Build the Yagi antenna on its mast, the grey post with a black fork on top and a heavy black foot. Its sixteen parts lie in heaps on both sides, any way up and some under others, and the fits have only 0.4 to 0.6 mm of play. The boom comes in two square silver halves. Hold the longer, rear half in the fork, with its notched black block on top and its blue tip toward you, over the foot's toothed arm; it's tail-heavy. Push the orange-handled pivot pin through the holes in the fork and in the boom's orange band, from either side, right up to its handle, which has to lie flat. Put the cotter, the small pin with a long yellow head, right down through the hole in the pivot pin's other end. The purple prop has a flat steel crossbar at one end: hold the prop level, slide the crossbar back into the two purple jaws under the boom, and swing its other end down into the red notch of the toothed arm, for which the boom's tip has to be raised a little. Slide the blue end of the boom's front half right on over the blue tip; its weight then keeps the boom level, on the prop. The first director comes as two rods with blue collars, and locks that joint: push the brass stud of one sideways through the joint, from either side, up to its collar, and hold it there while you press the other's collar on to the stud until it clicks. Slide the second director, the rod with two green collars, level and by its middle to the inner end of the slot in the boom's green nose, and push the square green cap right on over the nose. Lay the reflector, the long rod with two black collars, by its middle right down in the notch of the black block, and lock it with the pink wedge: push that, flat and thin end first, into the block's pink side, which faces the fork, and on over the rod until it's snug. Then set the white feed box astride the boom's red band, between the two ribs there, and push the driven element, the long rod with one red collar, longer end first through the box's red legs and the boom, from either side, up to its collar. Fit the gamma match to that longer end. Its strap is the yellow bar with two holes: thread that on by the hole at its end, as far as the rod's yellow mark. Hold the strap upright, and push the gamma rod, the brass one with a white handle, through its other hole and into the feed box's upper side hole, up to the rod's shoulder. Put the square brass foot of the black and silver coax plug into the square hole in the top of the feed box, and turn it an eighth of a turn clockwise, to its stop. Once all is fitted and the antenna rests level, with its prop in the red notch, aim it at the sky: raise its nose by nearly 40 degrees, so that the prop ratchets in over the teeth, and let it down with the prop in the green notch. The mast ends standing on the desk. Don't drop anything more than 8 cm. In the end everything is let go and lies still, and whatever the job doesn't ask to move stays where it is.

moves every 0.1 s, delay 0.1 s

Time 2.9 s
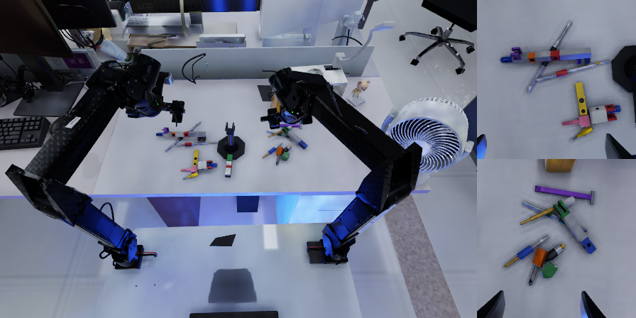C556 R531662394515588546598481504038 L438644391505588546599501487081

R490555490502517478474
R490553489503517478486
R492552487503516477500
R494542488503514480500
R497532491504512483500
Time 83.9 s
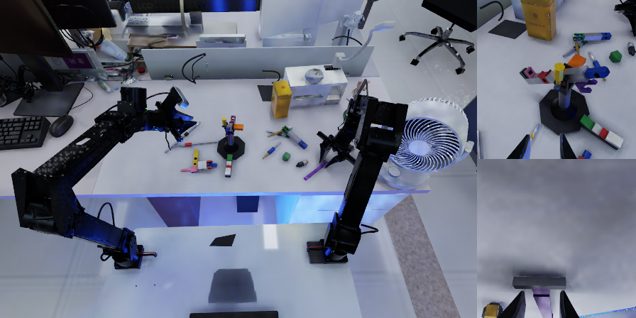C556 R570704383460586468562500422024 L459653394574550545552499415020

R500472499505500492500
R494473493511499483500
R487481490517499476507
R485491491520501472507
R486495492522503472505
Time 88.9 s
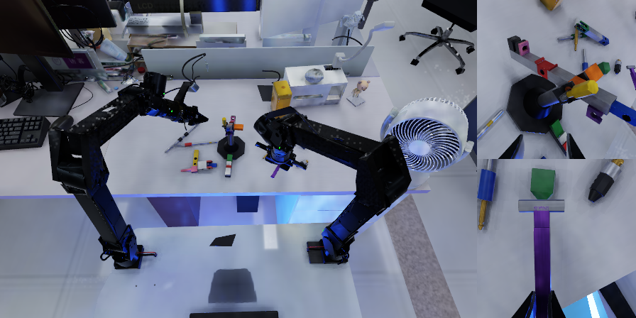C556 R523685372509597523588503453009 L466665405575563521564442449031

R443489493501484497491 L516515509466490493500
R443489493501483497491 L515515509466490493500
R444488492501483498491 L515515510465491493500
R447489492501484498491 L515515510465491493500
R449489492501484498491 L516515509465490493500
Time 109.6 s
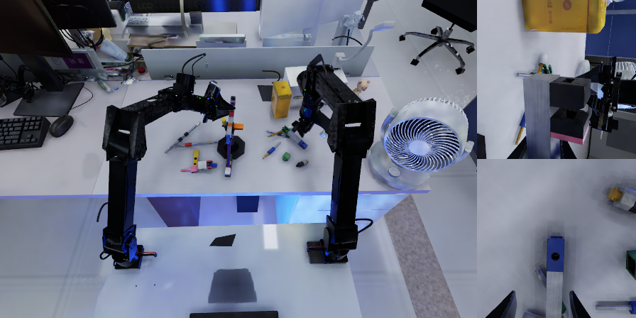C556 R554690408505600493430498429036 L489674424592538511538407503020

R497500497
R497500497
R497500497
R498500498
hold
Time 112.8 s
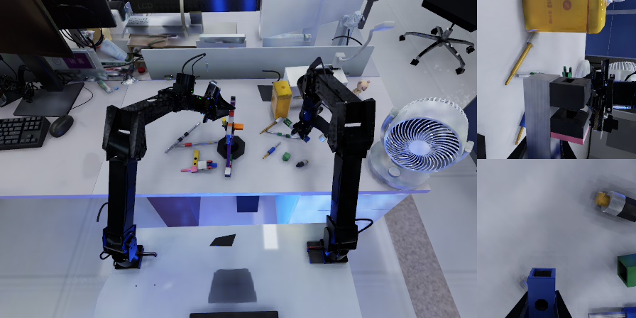C556 R553693406502599490429494430016 L489674424592538511538407503020

hold
hold
hold
R490493493501489500490
R481486485502478500490
R472481479503468500490
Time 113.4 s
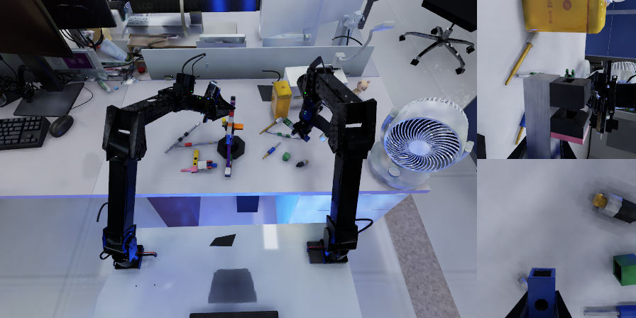C556 R551689403503600492437495423016 L489674424592538511538407503020

R470482478503464500490
R470486481502463499490
R468488485502462498490
R465491487502462498490
R463492488502462498490
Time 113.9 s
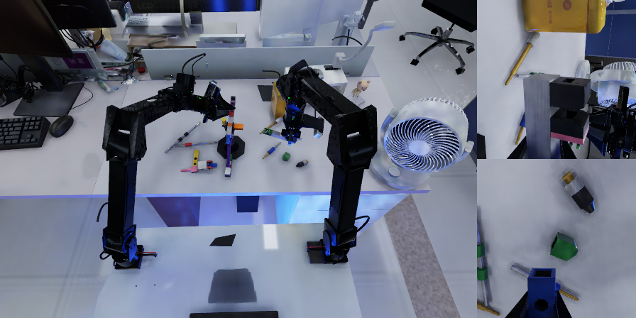C556 R535681394505600498490499401016 L489674424592538511538407503020

R462492487502463498490
R462492487502463497490
R463490486503463497490
R464490485503463497490
R464490483503463497490
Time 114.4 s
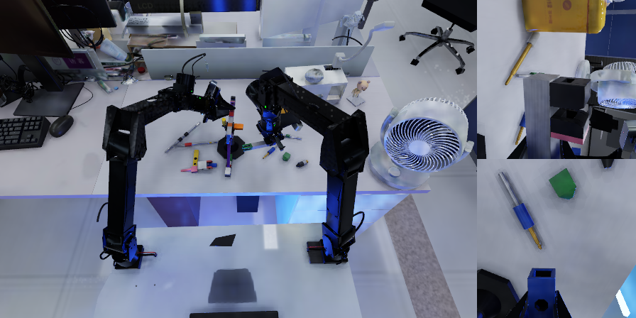C556 R517677387506600504546501411016 L489674424592538511537407503020

R464490482504463497490
R465491482504462497490
R464491484504462497490
R462494488504463497490
R460498492504463496490
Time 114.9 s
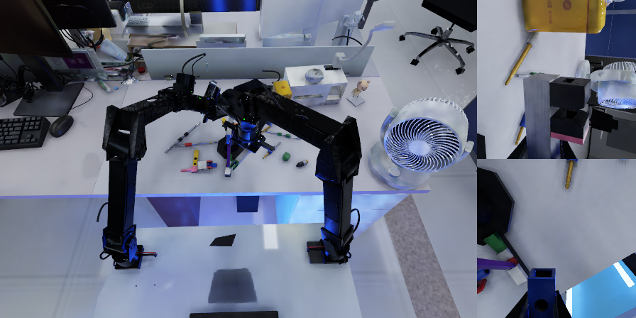C556 R499671378503599513588504452016 L489674424592538511537407503020

R461504495504466495490
R463505497504468496490
R476505507503478497490
R488504516503488498490
R497504515502495498490
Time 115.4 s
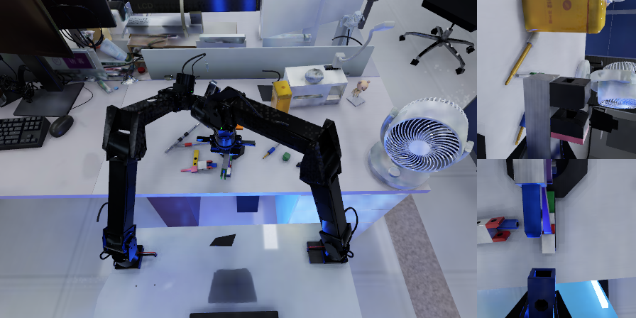C556 R485672377500599517600501492016 L489674424592538511537407503020

R499503508
R498503502
R499503502
R498504502
R498504502
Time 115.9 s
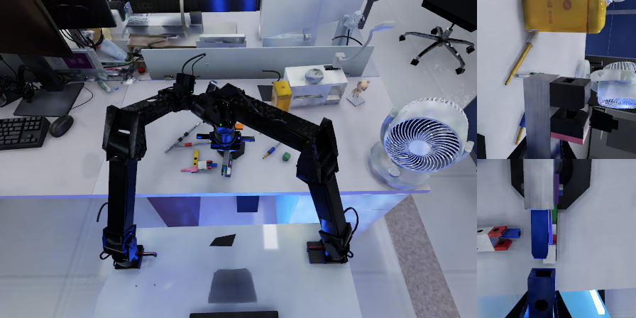C556 R485672379501598517600500493016 L489674424592538511537407503020

R498502502
hold
hold
hold
hold
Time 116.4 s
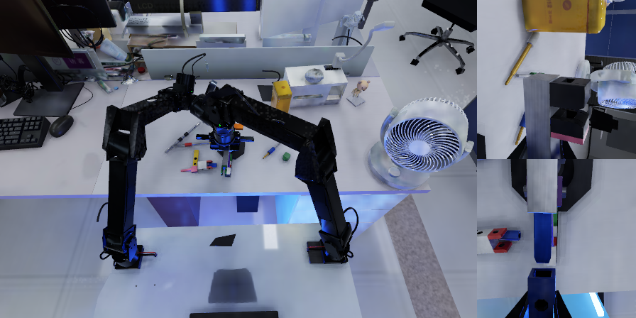C556 R485673379501598518600500493016 L489674424592538511537407503020

hold
R500501501
R501501503
R501500504
R501500504
R501500503
R501501502
R502500501
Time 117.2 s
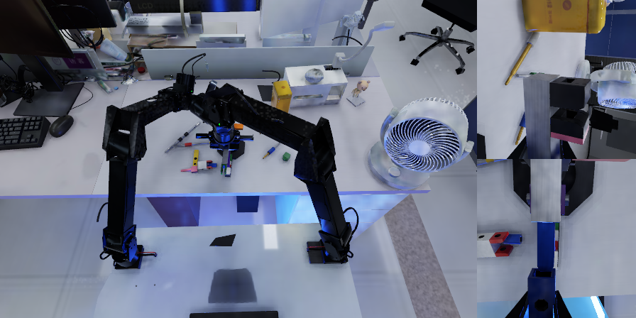C556 R484673381501598518600500494016 L489674424592538511537407503020

R502500501
R502500502
R502500502
R501500502
R501500502
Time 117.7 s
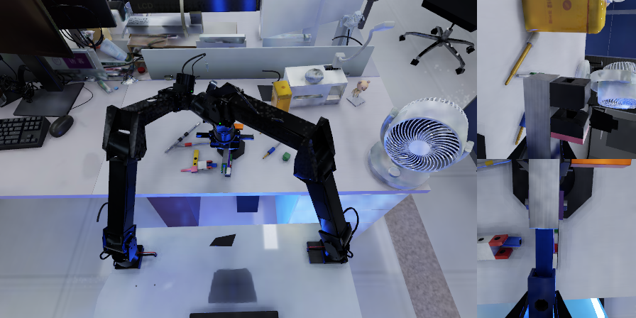C556 R485673381501598518600500494016 L489674424592538511537407503020

R501501502
R501500503500501501490
R501500502
hold
hold
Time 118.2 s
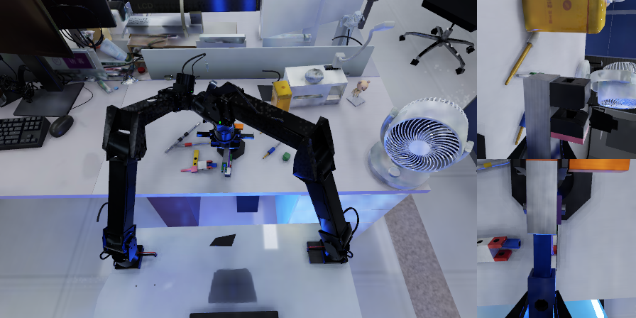C556 R485673382501598518600500493016 L489674424592538511537407504020

hold
hold
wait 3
R500499502
R500500504
R501500507
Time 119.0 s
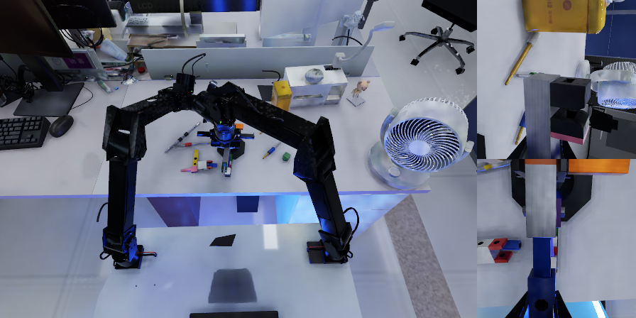C556 R485673383500598518600501493016 L489674424592538511537407503020

R501501508
R500501508
R501501508
R501501508
R501501508
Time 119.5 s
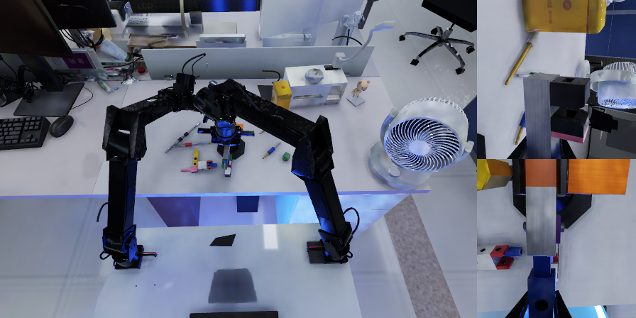C556 R485673386500598518600501493016 L489674424592538511537407504020

R501502508
R501502508
R501501506
R501501503
hold
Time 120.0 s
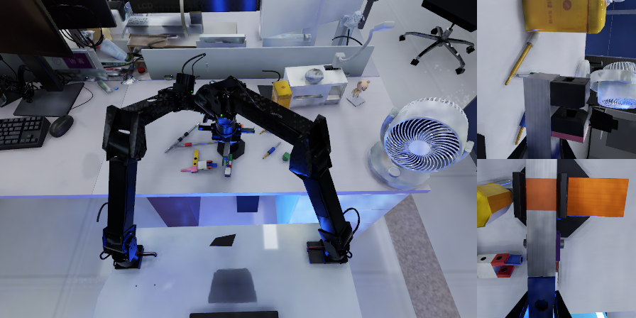C556 R485674388500598518600501493016 L489674424592538511537407503020

hold
hold
R500501501501500499516 L500500500500500500516
R501501501501501499516 L500500500500500500516
R500501501501501499514 L500500500500500500510
hold
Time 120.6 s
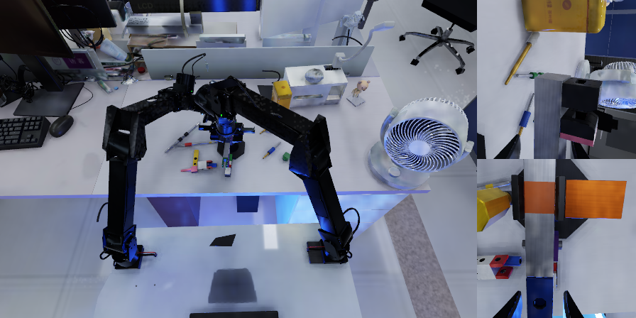C556 R485674388501598519600501493030 L489674424592538511537407503035

hold
hold
hold
hold
hold
R500491498 L489496499
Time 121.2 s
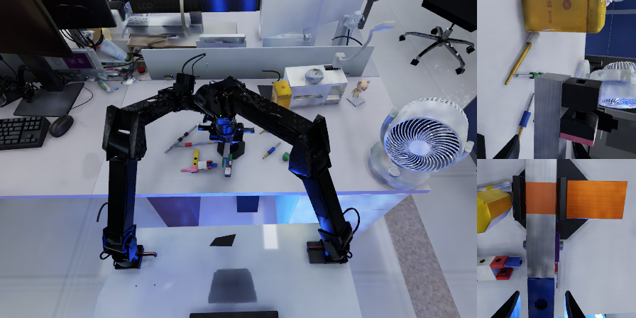C556 R485674388501598519600500492030 L489674424592538511537407503035

R500481496 L479492498
R514476495 L472496490494491504500
R528478496 L471504481488483507500
R544484499 L478510477484476510506
R552489502 L483512477483473511506
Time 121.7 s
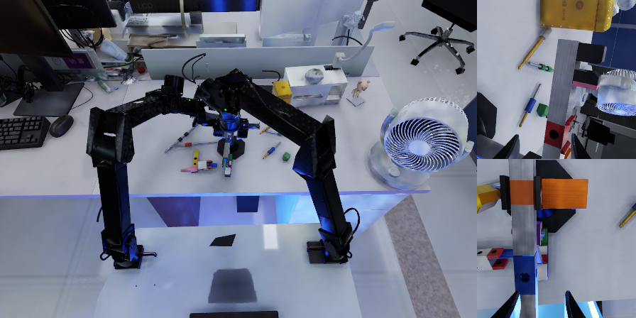C556 R494666387502598519600499491030 L478672416587545521542411520038

R549494502 L485516476482471511506
R543496502500498502500 L484518475482470511500
R532497501500497502500 L482518476482469511505
R526497501500497502500 L481518476482468511500
R512497500501498502500 L481520474481468511505
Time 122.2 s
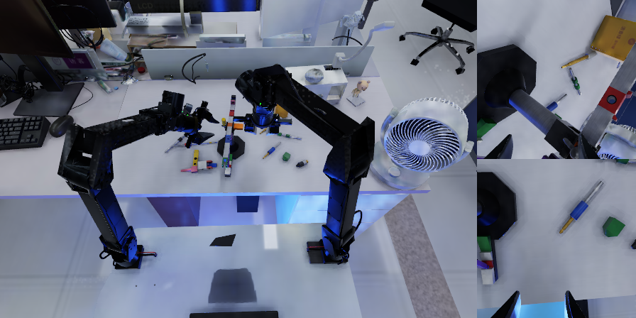C556 R514664389503598519600499491030 L473677403564566539538429559047

R503498500 L480522472480468511500
R498498500 L478522470480468511500
R498499500 L477521469480468512500
R498498499 L476521469481468512500
R499498499 L476521468481468513500
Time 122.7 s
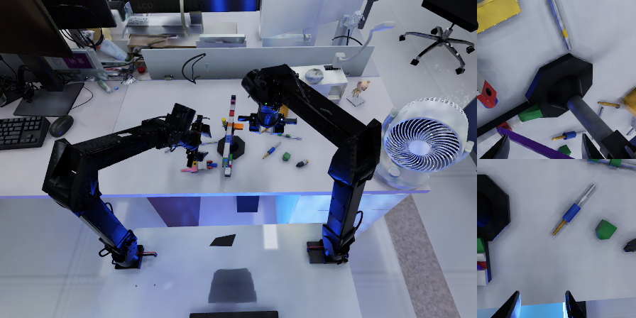C556 R516664389502598519600500491030 L467683390537584540517451586050

L478518472483472512500
L480515476486476511500
L485511486492485507500
L489509494496492505500
L493507499498496503500
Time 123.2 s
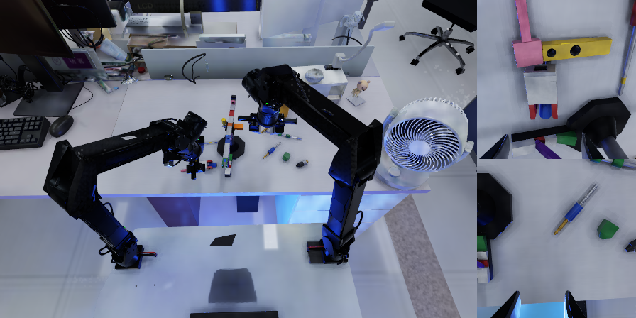C556 R515664389501598519600501492030 L462687379515594531492469595050

L493506499498497504500
L494506499498498504500
L494506499499498503500
L496504499
L497503500
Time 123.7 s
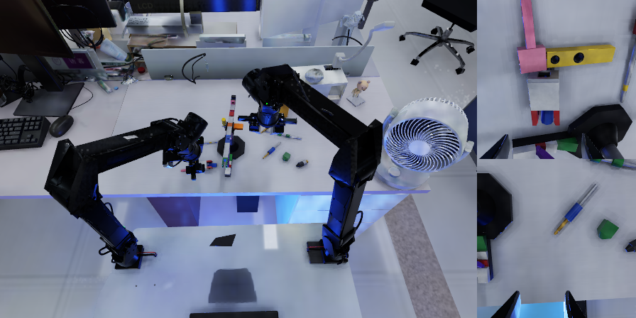C556 R515664389501598519600501492030 L461688379512594530491471595050

L498501501
hold
hold
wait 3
L497513503
L494525505
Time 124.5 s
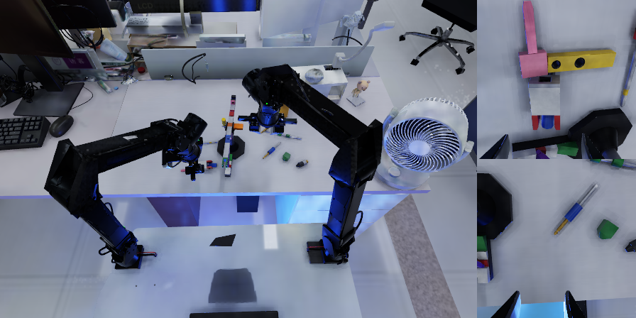C556 R515664389501598519600501492030 L460689379512594531490470595050

L496530507
L502526508
L505519508
L505515507
L504508504501501499460
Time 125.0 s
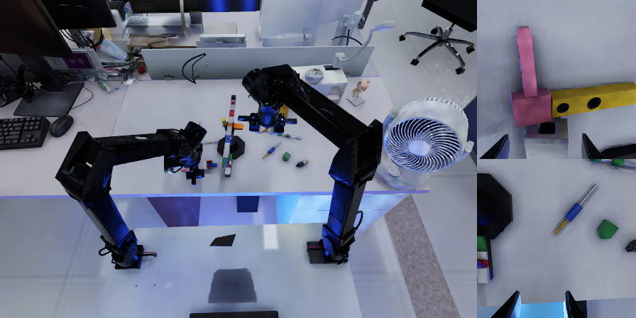C556 R515664389501598519600501492030 L458701382511595531490470595050

L503503501501501499460
L502500500500501499463
L502499500500501500473
L502499499500501500473
L501500499500501500473
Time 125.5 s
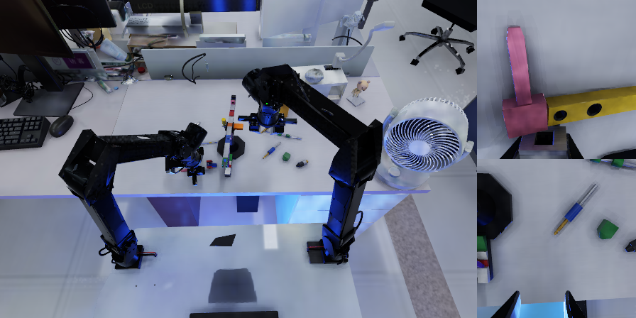C556 R515664389501598519600501492030 L459702383511594531490470595028

L501487500
L501474499
L501465499
L499466498
L498480497
L499492497
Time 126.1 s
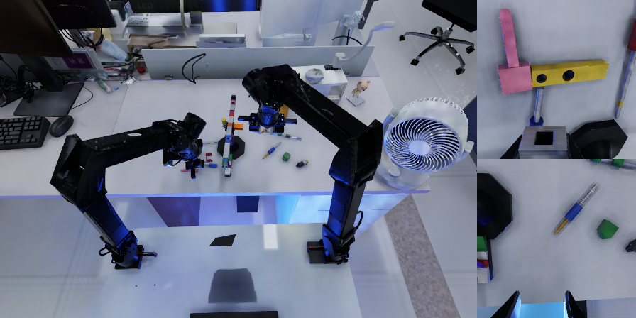C556 R515664389501598519600501492030 L459690383512594532490469595028

L499499498
hold
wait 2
L486501495496496500490
L472504491493492501490
L462507487490490502490
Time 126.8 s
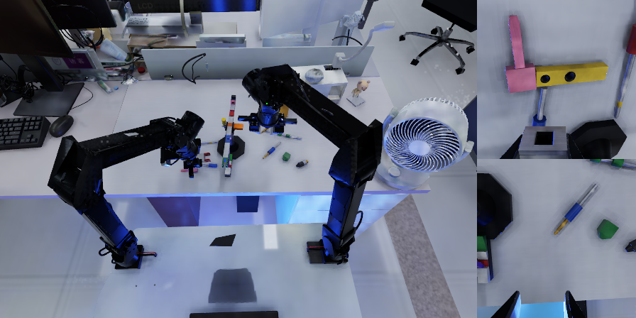C556 R515664389501598519600501492030 L454690381510595528487473595028

L462509485489490502490
L463509485489490502490
L464509485489490502490
L464509484489490502490
L464508484489491501490
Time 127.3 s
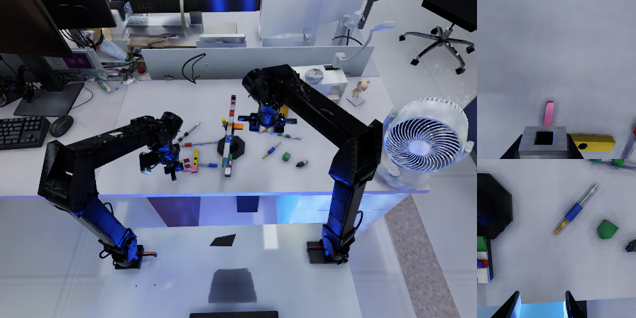C556 R515664389501598519600501492030 L437694375503599514471488595028

L466508484490492501490
L470508485491493501490
L476507487492494501490
L483505490494496501490
L491509492496498500490
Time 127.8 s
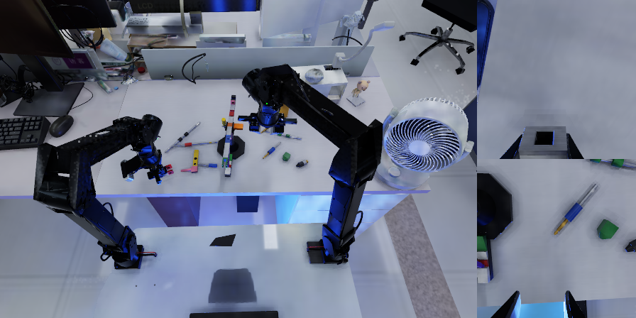C556 R515664389501598519600501492030 L424696370501600503459498591028

L496513494497500500490
L498514497
L499512499
L499509498499499500490
L499508498
